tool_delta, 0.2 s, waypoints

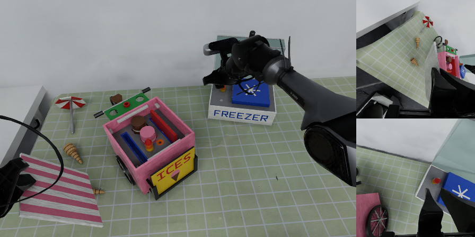R 113 469 551, -16 83 53, 96 0 29, 31. L -296 381 188, 3 72 69, 68 -53 51, 5. Camera 606, -3 75 66, 100 5 0

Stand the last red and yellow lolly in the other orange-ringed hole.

R504517514500502501499 L500500500500500500495
